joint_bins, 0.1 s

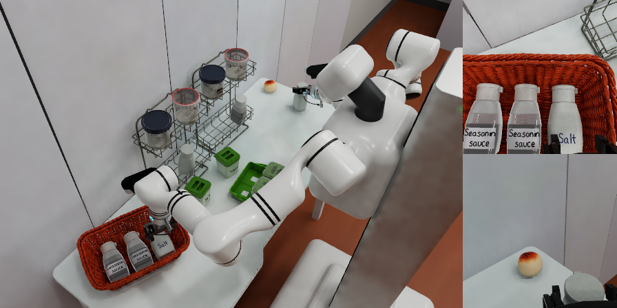R joints -4 97 -124 -92 -33 60 97, 368 -483 102, 64 -55 -53, -65 -76 0, 61. L joints -20 -70 107 81 -70 -71 11, 369 370 120, 24 -10 -97, -41 -91 0, 51. Camera -144 757 1102, 39 -56 -73, -82 -58 1

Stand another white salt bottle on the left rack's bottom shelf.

127 130 130 128 127 127 126 255 128 128 128 128 128 128 128 212
